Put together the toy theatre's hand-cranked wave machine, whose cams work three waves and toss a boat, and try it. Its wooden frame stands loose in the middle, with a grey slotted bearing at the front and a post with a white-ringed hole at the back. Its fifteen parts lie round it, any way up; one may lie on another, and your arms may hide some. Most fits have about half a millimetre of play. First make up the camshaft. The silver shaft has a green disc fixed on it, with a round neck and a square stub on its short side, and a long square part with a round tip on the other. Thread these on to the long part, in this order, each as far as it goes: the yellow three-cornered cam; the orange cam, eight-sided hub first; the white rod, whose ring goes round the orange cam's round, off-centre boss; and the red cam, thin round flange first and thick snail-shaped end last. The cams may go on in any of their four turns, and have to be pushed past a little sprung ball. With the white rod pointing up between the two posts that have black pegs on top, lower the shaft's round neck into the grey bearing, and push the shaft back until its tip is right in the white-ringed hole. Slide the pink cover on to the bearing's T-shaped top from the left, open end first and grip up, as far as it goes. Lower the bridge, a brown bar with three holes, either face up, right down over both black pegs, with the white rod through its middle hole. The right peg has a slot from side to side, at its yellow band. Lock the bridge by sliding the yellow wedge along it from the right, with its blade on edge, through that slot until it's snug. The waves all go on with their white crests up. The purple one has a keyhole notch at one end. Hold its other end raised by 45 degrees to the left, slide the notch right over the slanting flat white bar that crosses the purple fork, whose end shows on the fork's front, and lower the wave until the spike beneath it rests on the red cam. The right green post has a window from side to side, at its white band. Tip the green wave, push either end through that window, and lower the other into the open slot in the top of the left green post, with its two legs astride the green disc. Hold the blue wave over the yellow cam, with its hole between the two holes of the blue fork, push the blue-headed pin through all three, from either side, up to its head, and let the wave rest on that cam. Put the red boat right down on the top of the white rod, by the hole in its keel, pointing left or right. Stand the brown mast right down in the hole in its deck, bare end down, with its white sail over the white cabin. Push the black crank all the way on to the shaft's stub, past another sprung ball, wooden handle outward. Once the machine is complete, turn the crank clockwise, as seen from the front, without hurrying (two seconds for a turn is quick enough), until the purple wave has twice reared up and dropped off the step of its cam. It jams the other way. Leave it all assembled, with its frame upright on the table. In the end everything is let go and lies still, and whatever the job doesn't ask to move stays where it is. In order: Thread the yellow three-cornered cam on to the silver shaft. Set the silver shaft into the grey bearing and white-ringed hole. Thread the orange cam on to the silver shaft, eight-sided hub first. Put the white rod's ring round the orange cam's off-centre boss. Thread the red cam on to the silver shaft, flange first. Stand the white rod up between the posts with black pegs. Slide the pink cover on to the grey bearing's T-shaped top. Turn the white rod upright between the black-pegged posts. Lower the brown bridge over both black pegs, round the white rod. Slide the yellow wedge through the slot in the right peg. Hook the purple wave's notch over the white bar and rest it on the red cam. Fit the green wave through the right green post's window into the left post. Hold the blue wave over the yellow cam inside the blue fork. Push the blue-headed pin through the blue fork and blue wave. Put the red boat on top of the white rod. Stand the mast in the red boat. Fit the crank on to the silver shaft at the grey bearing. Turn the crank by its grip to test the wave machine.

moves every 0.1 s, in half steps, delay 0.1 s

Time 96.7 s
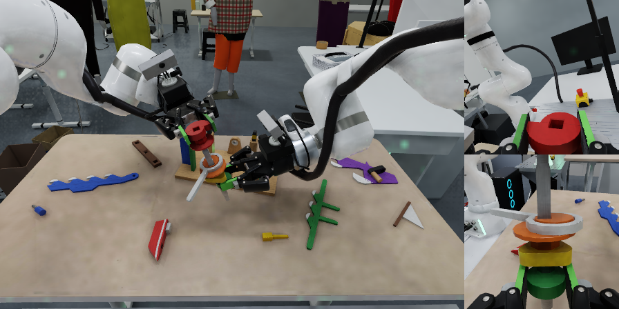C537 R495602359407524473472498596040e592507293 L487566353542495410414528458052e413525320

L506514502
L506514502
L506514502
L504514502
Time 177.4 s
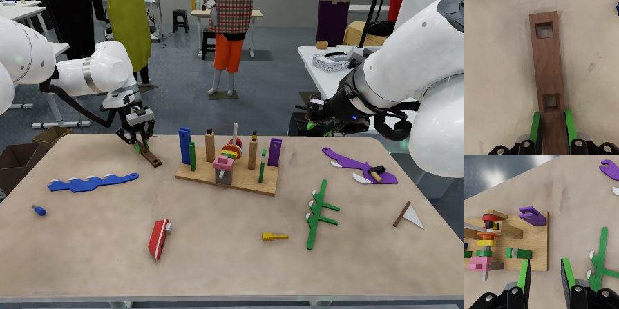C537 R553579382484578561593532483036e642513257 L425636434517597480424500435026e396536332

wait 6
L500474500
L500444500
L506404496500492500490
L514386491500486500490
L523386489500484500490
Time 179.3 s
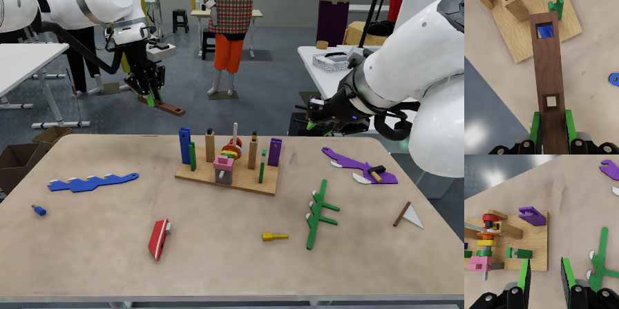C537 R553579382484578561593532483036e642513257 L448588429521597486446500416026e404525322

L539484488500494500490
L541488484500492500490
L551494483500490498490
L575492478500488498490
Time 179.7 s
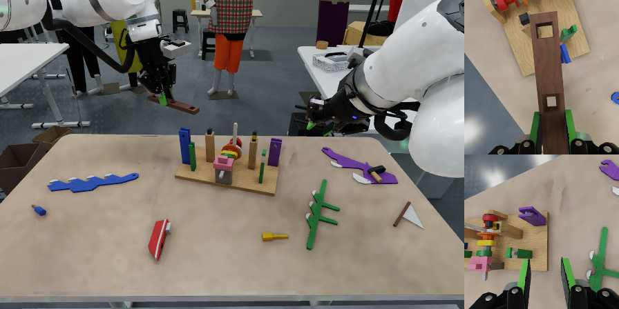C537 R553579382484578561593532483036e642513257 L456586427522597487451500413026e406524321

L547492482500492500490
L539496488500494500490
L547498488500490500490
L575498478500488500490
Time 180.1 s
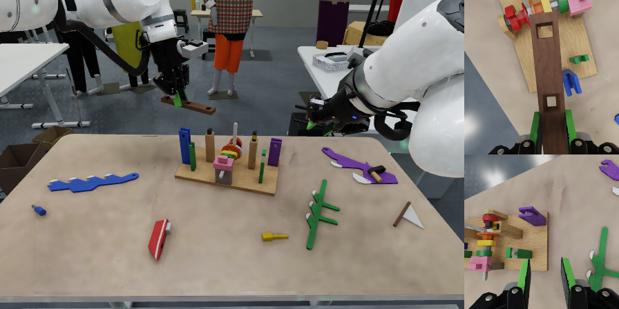C537 R553579382484578561593532483036e642513257 L467585424522597489457500410026e409524319

L549498484502494500490
L537498490502494498490
L547496486500490498490
L575496476498488498490
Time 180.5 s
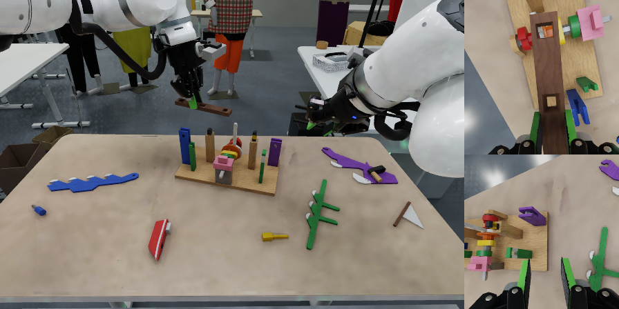C537 R553579382484578561593532483036e642513257 L478586421523597491462500407026e413524319

L549496484500492500490
L536498494500494500490
L536498492500492500490
L555498485500492500490
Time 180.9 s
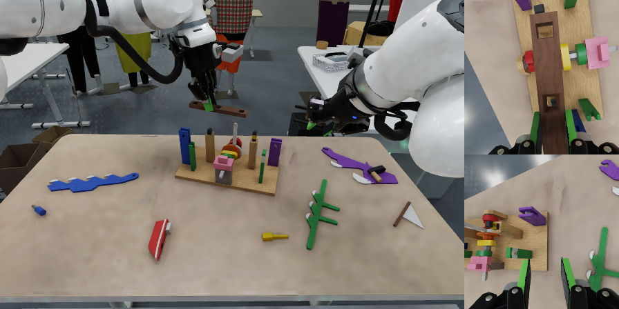C537 R553579382484578561593532483036e642513257 L489586418524597492468500405026e416524318

L545498488502494500490
L524496495500494498490
L514506497
L512512497
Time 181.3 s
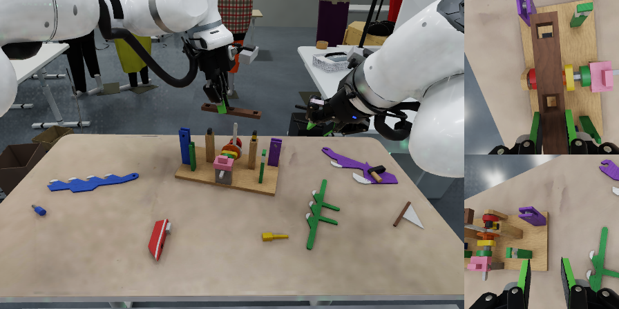C537 R553579382484578561593532483036e642513257 L497586416525597493473500404026e419525319

L510514497
L508510496
L506508494500498500490
L508508494
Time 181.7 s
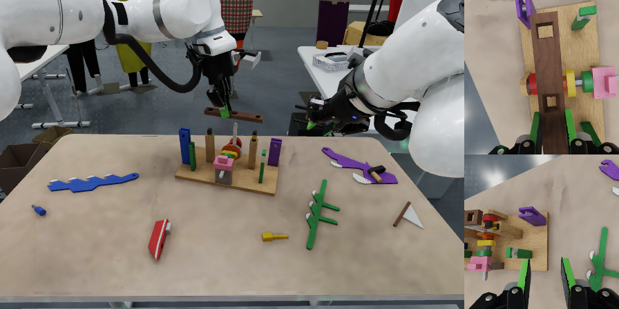C537 R553579382484578561593532483036e642513257 L499589416525597493473500404026e420526319

L506510496
L504504498
hold
L500496498
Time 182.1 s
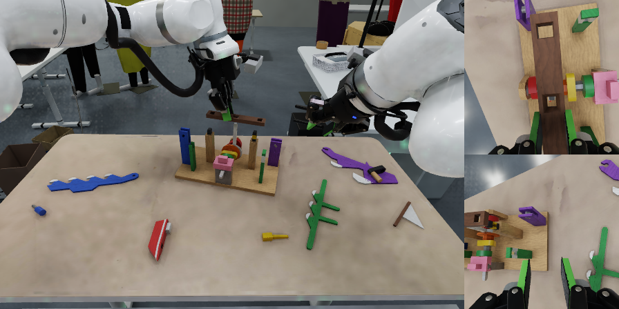C537 R553579382484578561593532483036e642513257 L500591416525597493474500404026e420526319

L500496498
L498496498
hold
hold
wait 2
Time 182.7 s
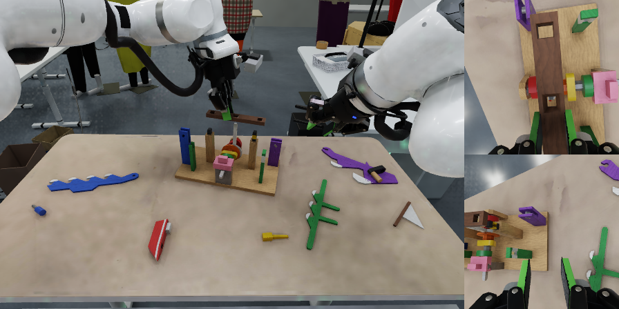C537 R553579382484578561593532483036e642513257 L500591416525597493474500403026e420526319

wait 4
L500504500500498500490
L502508500
L502510500500498498490
L502510502
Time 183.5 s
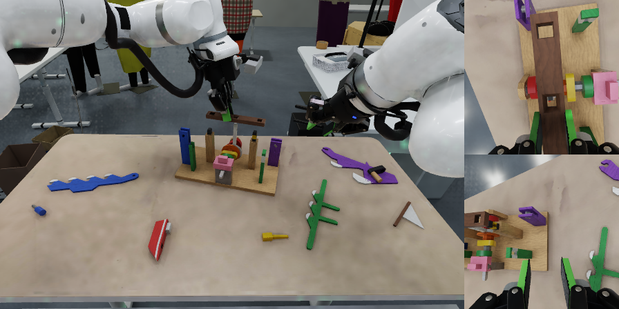C537 R553579382484578561593532483036e642513257 L500592415525597493475500403026e420525318

L500510500
L502512498
L502512498
L502512500
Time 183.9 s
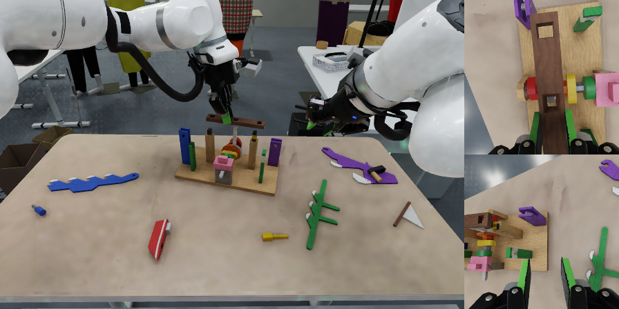C537 R553579382484578561593532483036e642513257 L500594415525597494475500403026e419525318

L496510502
L494510502
L492510502
L494508502
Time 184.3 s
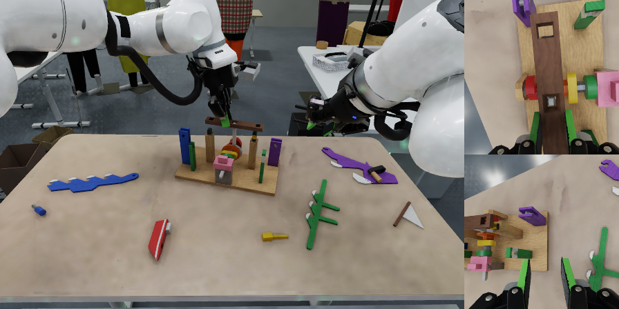C537 R553579382484578561593532483036e642513257 L499596416525597494475500403026e419525319

L494508502
L492508502
L494512502
L498512500
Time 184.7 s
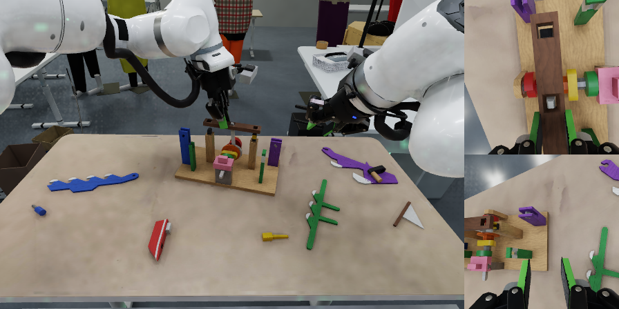C537 R553579382484578561593532483036e642513257 L497599416525597494475500403026e418525318

L502508500
L502510500
L502512500
L502512500
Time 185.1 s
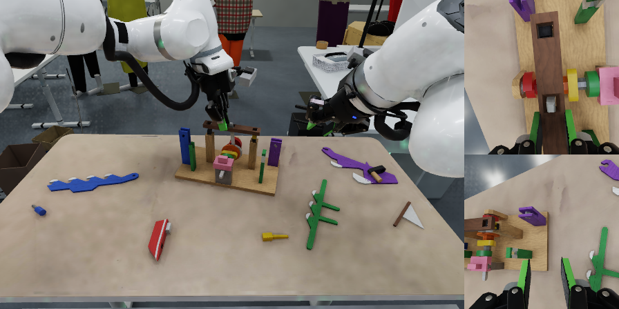C537 R553579382484578561593532483036e642513257 L497600416526596494475500403026e418525318

L500512500
L500512500
L500512500
L500514500
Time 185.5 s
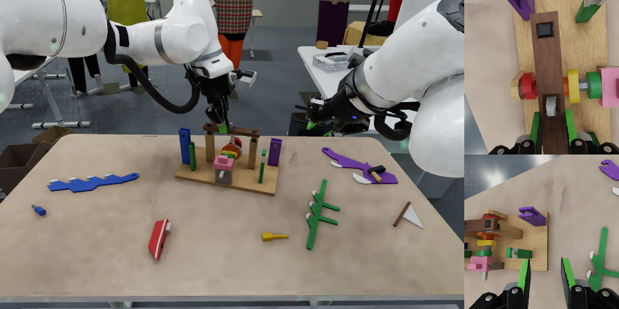C537 R553579382484578561593532483036e642513257 L497602416526596494475500403026e418525319

L500514500
L500510500
L500512500
L500514500
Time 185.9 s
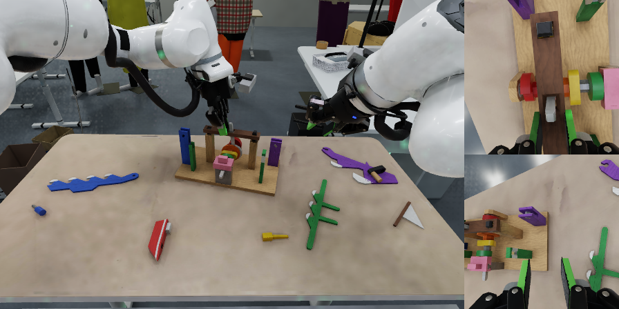C537 R553579382484578561593532483036e642513257 L497604416526596494475500403026e418525319

L500514500
L500514500
L500512500
L500510500
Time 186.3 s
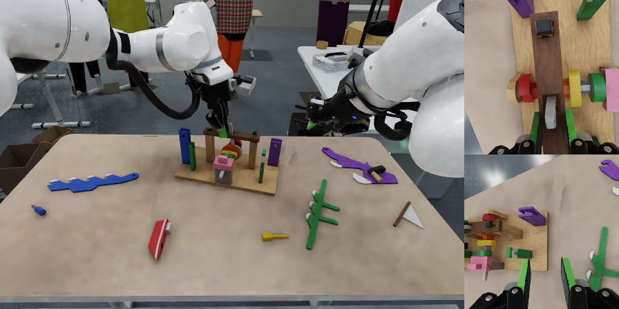C537 R553579382484578561593532483036e642513257 L497606416526596494475500403026e418525319

L500508500
L500508500
L500508500
L500508500
L500508500
L500508500
L500508500
L500508500
L500508500500500500514
L500508500500500500510
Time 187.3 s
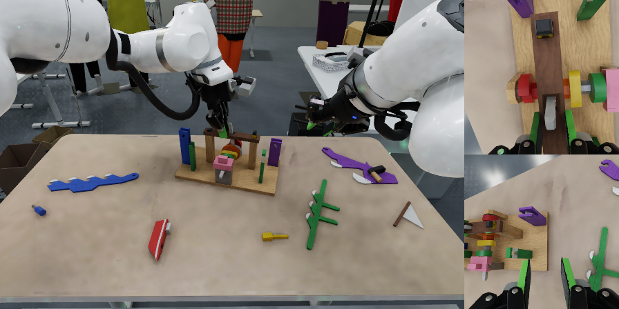C537 R553579382484578561593532483036e642513257 L497606416526596494475500403026e418525319

L500508500500500500510
hold
L502496502
L500498500
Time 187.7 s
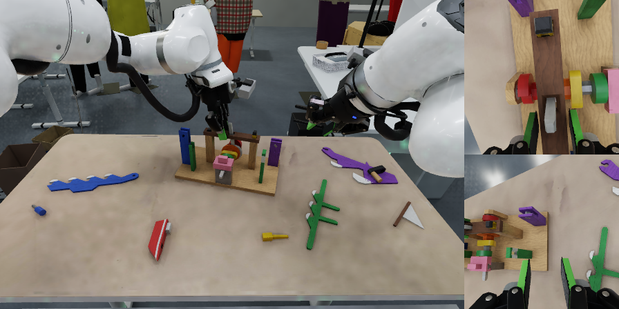C537 R553579382484578561593532483036e642513257 L497607416526596494475501403036e418526319

hold
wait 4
R489516487490510505500 L494472502
R477530473481520511500 L486446503
R470540464477524511500 L466438494498486496500
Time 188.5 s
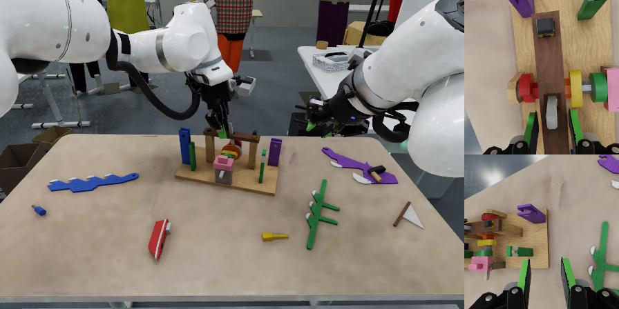C537 R552581380485580558591534477036e641513258 L497604417526596494475501403036e418525318

R472538469479526511500 L455452486494472494500
R474538469479526511500 L447480477494466492500
R470540466479526511500 L451490475494464492500
R472540467480528509500 L449496471494464492500
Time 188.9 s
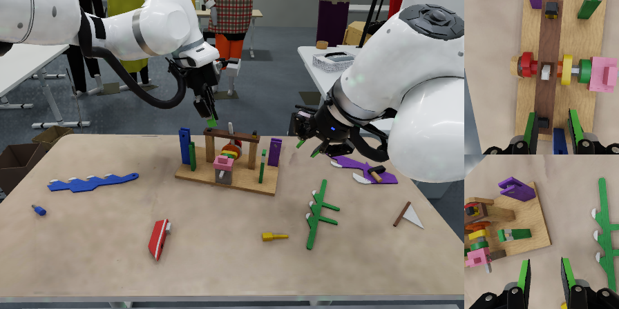C537 R545591372488588546580537452036e636510261 L487595414532595496499497400036e412517310

R474538469480528507500 L447496471492464492500
R472538469480528507500 L447494473493464490500
R470538466480528507500 L449496473493464490500
R472540467480528505500 L447496471491464490500
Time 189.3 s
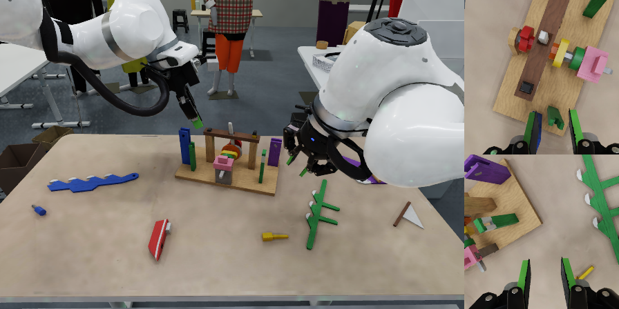C537 R540598366490593536567533433036e630508264 L477594409538592499522490403036e408512301

R472538469480528505500 L447496471490464491500
R472536469480530503500 L447496473491466490500
R472538469480530503500 L449496473491466490500
R472538467482530501500 L449496471489466489500
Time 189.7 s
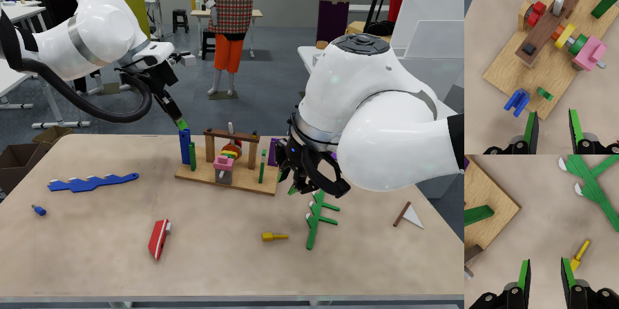C537 R534606359494597523549523416036e623505268 L467592404545589503545480413036e405507290

R472538469482530501500 L447496473489466489500
R472538467482530499500 L447496471487466487500
R472538469482530499500 L447498471487466487500
R472540469482530497500 L452498465485468487500
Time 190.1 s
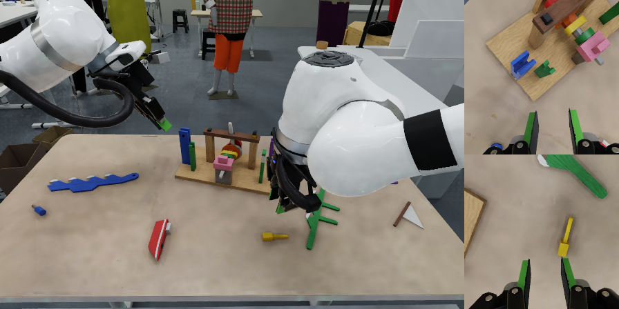C537 R529614351497599511529511405036e615504272 L456591399552585507563468429036e403505281

R474540469482528497500 L456500464485468489500
R483522483490516497500 L471502476492482494500
R492524496496508500500 L509508488492484494500
R500528498496508500500 L536514496490480491500
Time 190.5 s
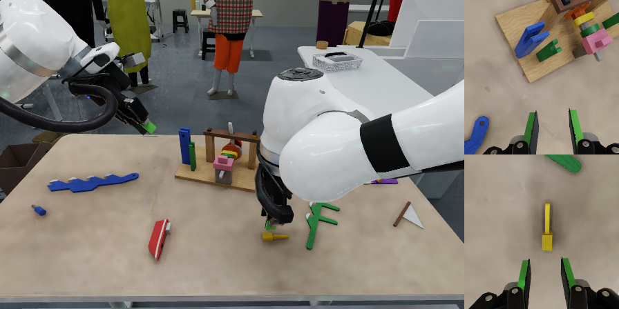C537 R524621346499600501514501401036e607503276 L449591394556582510572457445036e402504274

R498538496496506500500 L536518498490480493500
R496522502 L516512499496488498500
R498504502 L510506501496492498500
L514506501494490496500
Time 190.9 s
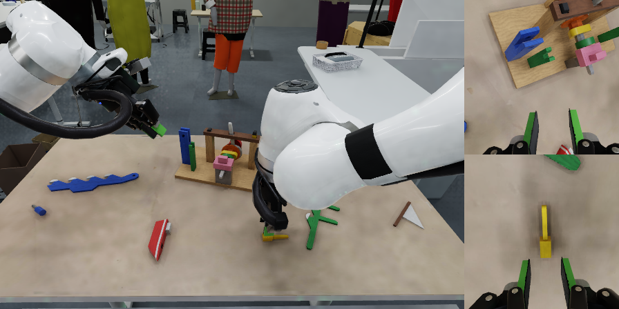C537 R524626346500600500510500401036e604503278 L455592394559580511575451456036e403504274

L518510501494490496500
L514510503496490498500
L512508501496492498500
L512506501496492498500
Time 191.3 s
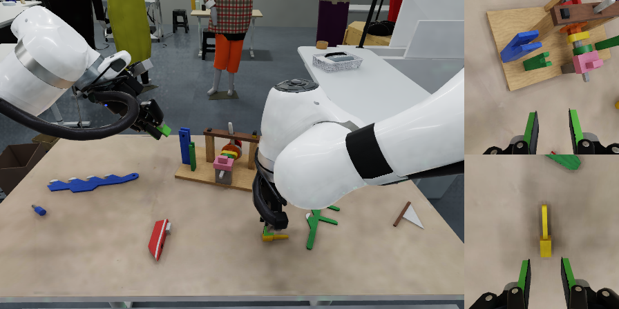C537 R524626346500600500510500401036e604503277 L458593394561578512576447463036e403504275

L514508501496492498500
L508508500
L502506500
hold
